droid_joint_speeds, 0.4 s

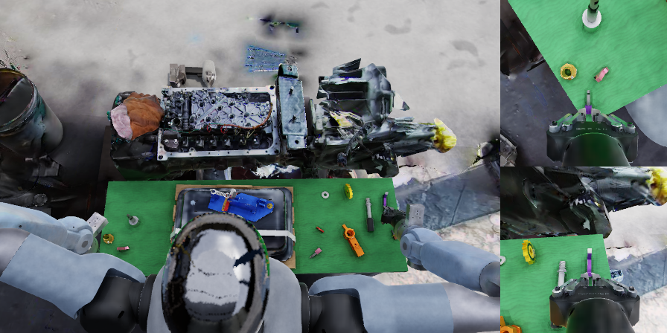R joints -82 -15 -8 109 101 11 10, 365 -487 493, 59 0 -81, 1 -100 0, 8. L joints 91 34 7 -130 -96 19 -12, 119 418 493, -10 5 -99, -44 -90 0, 12. Camera -28 -38 1726, 38 1 -92, 6 -100 1

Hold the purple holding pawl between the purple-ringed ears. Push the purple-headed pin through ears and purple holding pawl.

[0.06, -0.17, -0.08, 0.09, 0.11, 0.05, -0.05, 1.00, -0.30, 0.42, 0.17, -0.16, 0.07, -0.06, 0.39, 1.00]
